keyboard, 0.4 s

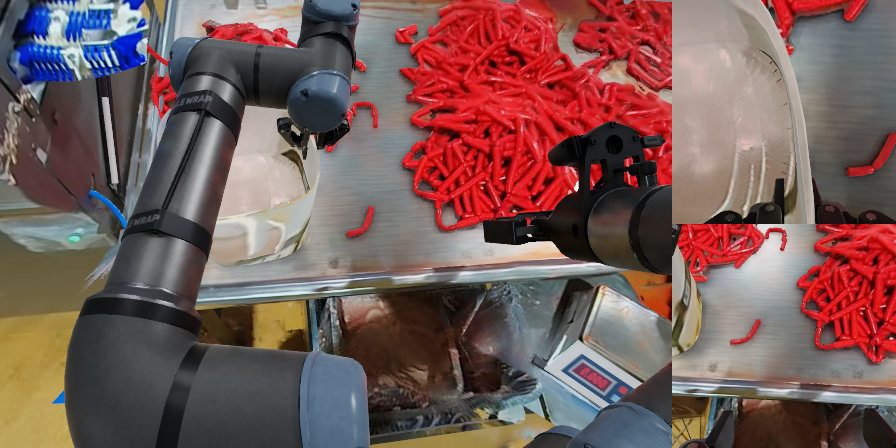R 283 463 253, -8 87 48, 99 0 17, 88. L -3 637 492, -8 100 -1, 99 8 14, 17. Camera 879, 7 88 46, 100 -8 0

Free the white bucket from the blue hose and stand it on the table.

L> z36
